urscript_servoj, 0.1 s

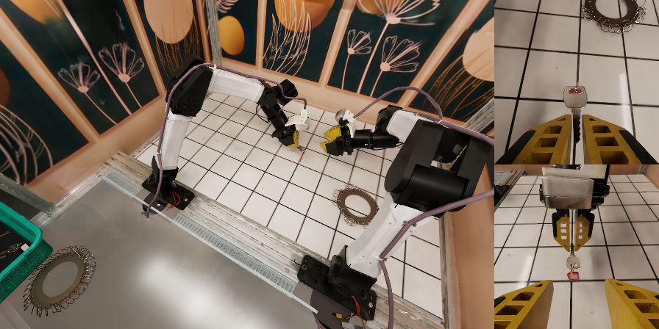R joints 6 110 83 -53 -62 -79, 369 -124 153, 0 88 -47, 100 0 1, 45. L joints -31 119 90 -35 37 44, 359 -30 94, -2 -69 -72, -99 -6 9, 6. Camera -185 -131 637, 54 30 -79, 49 -87 0
servoj([0.1132, 1.9163, 1.4534, -0.9268, -1.0786, -1.3815]) # right
rq_move(132) # right
servoj([-0.5332, 2.0739, 1.5721, -0.6187, 0.6515, 0.7653]) # left
rq_move(239) # left

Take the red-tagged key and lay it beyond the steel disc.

servoj([0.1305, 1.9435, 1.4140, -0.8429, -1.1038, -1.3358]) # right
rq_move(135) # right
servoj([-0.5258, 2.0636, 1.6135, -0.5867, 0.7160, 0.8173]) # left
rq_move(255) # left
